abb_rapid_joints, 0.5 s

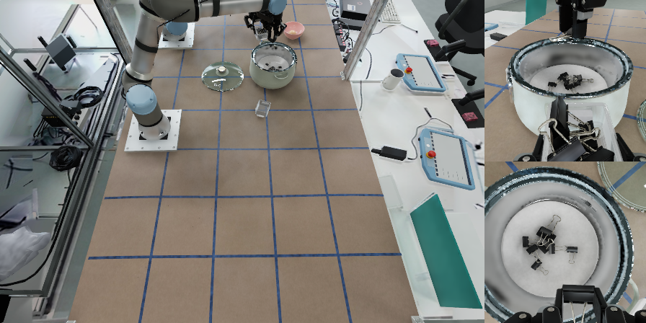R joints 116 -60 68 -98 -91 157, 581 49 209, 0 -1 -100, -76 65 0, 31. L joints -67 -102 -127 -51 28 102, 532 195 148, 27 -85 -46, -95 -30 0, 64. Camera 429 -1113 1015, 0 48 -88, 100 0 0
T_ROB_R: MoveAbsJ [115.6,-59.6,67.6,-98.4,-90.9,156.5], vmax, fine, tool0;
T_ROB_R: g_MoveTo 31.4;
T_ROB_L: MoveAbsJ [-67.0,-101.9,-127.4,-50.9,28.1,101.8], vmax, fine, tool0;
T_ROB_L: g_MoveTo 64.3;

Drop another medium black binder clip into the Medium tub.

T_ROB_R: MoveAbsJ [126.0,-52.8,58.4,-96.0,-91.0,169.3], vmax, fine, tool0;
T_ROB_R: g_MoveTo 0.0;
T_ROB_L: g_MoveTo 24.3;
